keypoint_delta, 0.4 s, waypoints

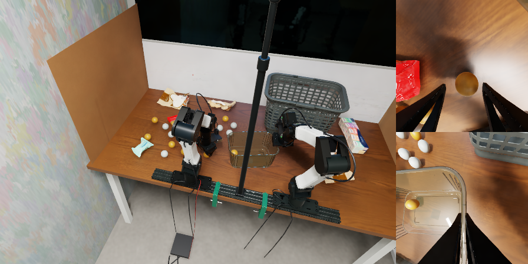R 413 900 898, -13 85 52, 99 13 3, 7. L 51 982 912, 5 99 13, 60 8 -79, 60. Camera 1022, 0 68 74, 100 0 0

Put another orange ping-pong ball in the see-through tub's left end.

R499501500509503496495501496 L502514502493499500499501492
